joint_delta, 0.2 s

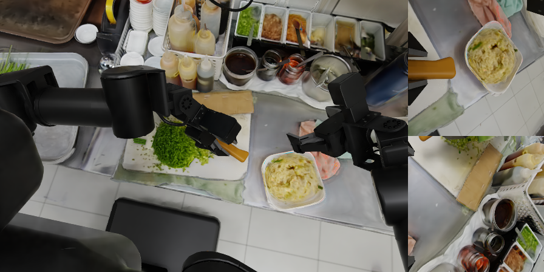R joints 49 -66 -47 -127 -43 49 42, 361 -386 185, 43 43 -79, 71 -71 0, 107. L joints -49 6 -78 -103 5 53 -48, 296 -222 111, -13 -61 -78, -92 37 -14, 29. Camera 111 -201 753, 29 6 -95, 20 -98 0

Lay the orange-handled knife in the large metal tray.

L501501502497501502501471
